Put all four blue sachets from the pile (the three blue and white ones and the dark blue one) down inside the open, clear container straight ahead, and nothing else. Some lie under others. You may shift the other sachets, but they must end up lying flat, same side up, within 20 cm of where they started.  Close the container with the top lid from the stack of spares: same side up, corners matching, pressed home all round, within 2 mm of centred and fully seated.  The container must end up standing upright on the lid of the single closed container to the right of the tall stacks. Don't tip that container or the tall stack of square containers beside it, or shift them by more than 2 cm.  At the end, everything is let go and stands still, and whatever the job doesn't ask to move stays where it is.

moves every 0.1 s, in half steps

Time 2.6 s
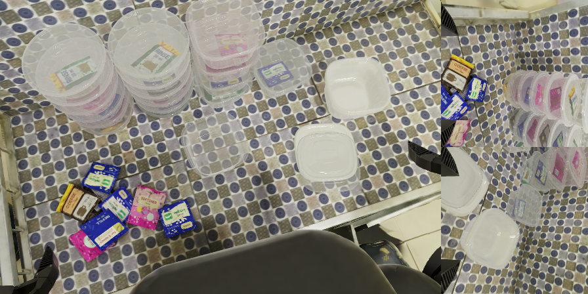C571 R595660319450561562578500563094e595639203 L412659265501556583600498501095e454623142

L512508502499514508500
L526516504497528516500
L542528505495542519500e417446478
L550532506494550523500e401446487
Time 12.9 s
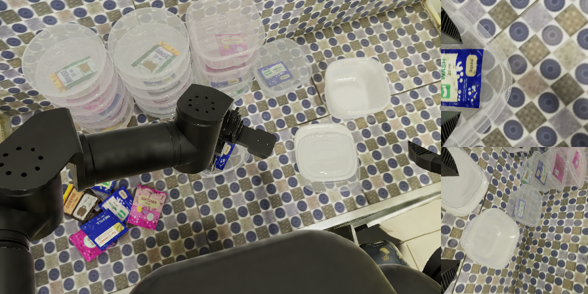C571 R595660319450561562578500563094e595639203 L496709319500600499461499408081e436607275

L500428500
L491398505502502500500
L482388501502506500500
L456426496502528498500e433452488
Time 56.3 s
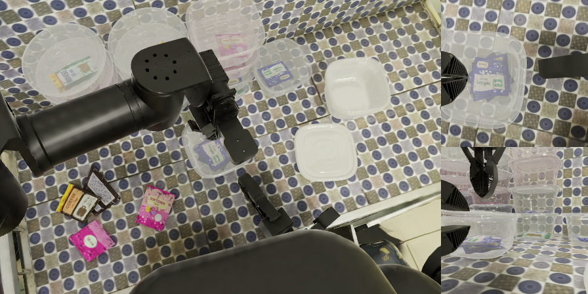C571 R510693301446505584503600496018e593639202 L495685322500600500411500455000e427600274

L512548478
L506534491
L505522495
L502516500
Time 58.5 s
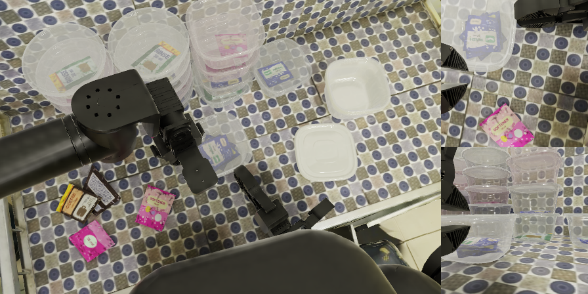C571 R508693306446505584503600496018e593642207 L475682307500600499411500454019e406599261

R495502507 L393476435502502500520
L397478438500502500514e419460417
L423482454502500500514e442464435
Re510500512 L445484468502500500508
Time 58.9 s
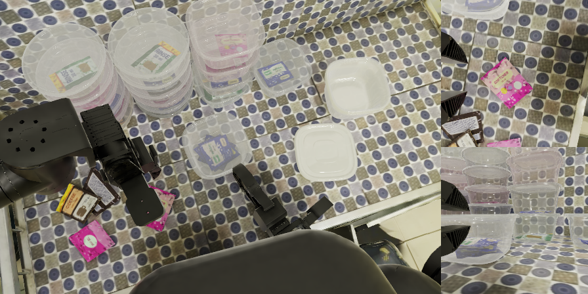C571 R507693306446505584503600496018e593642208 L456679295500600499411499454037e391594247

Re510500512 L476490484
L492494499
L502496502
L501496504
L501496504
L502496502
L502496502
L501498504
L499498504
L499496504
L502496502
L502496502
L501496504
L499498504
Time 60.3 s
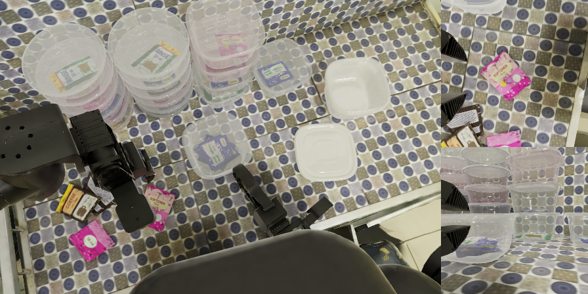C571 R507693306446505584503600496018e594642209 L454678294500600500411500454040e389593244

R500500500500498500482 L499498504
R500500500500498500482 L501496504
R500498500500500500489 L502496502
R500500500 L502496502
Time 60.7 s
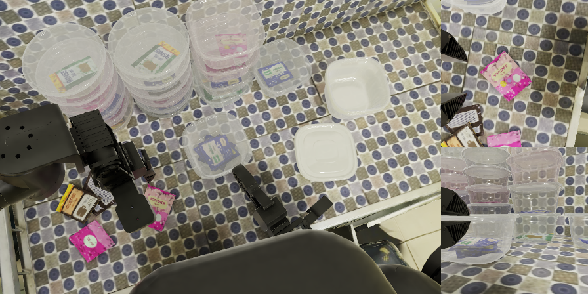C571 R507693306445505584503600496005e594642210 L454678294500600500411500454040e389593244

L501496504
L499498504
L499498504
L501496504
L502496502
L502496502
L501496504
L499496504
L499496504
L501496504
L501498504
L499498504
L500496502
L502496502
L502496502
R500484500502500502496 L501496504
R500468500506500503496 L501498504
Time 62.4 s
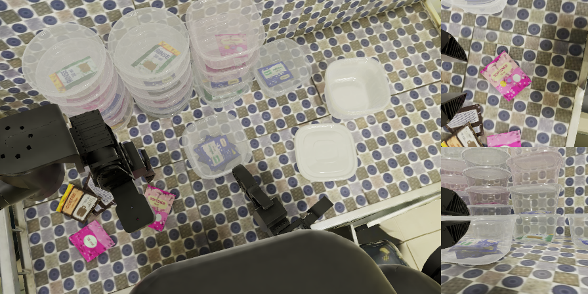C571 R507691306445504584502600496005e595642209 L454678294500600500411500454040e389593244

R500460502508500503496 L501498504
R500460502507500505496 L502496502
R500476502506500503496 L502496502
R502490502 L501496504
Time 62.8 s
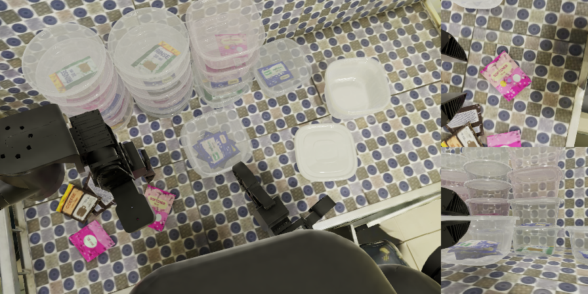C571 R507686306445500584500600500005e596641208 L454678294500600500411500454040e389593244

R502494502 L501496504
R502496502 L501496504
R499496504 L501496504
R500496502 L501496504
R500494502 L502498502
R500494502
R499494504
R500496502
R500496502
R500496502
R500496502
R525470506502502500496
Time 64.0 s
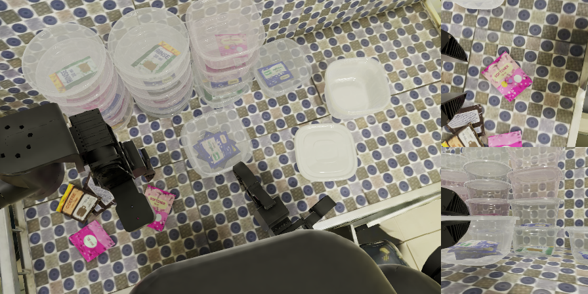C571 R508685306445500584500600500005e597640208 L454678294500600500411500454040e389593244

R551444511502504500496
R571434512500506500496
R575430513500506502496
R586438517500508500496
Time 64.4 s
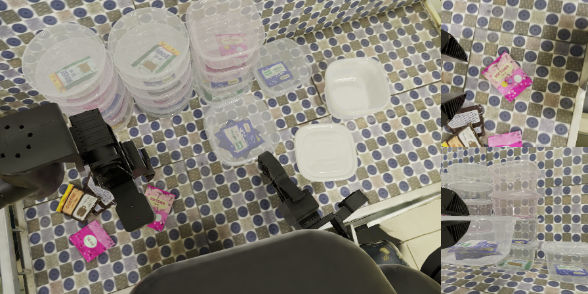C571 R522672309449500586500600500005e608631207 L454678294500600500411500454040e389593244

R594450518502508500496e551438486
R602466522502508500496e546440490
R609480525500508498496
R605486538500508498496
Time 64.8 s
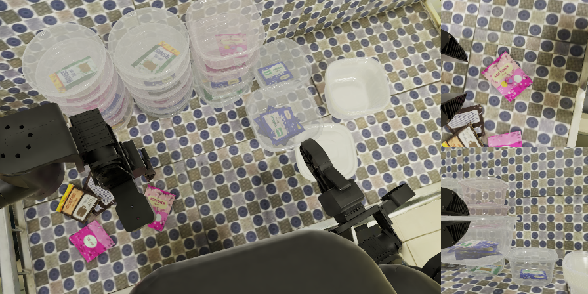C571 R544667314455500589499600499005e618620206 L454678294500600500411500454040e389593244

R599490548500508498496
R565492572502506498496
R533496593502506498496e493538531
R498492605504504501496e475566540
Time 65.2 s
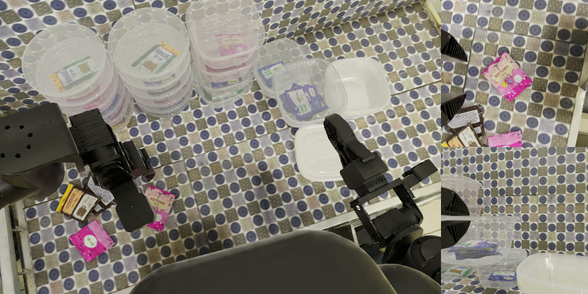C571 R555667329459501591500600499005e620621213 L454678294500600500411500454040e389593244

R482494604504506501496
R474496595504504501496
R474502583
R478510569
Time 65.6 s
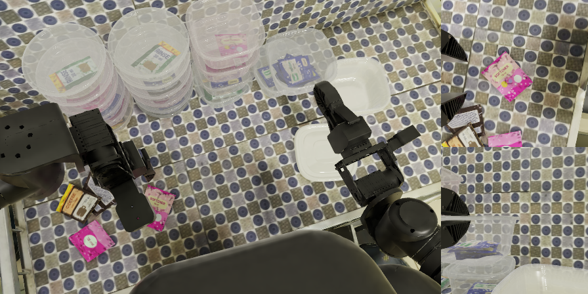C571 R551667348461499592500600501005e615633224 L454678294500600500411500454040e389593244

R479514561e467542541
R483518554e467538537
R485516550
R489510529
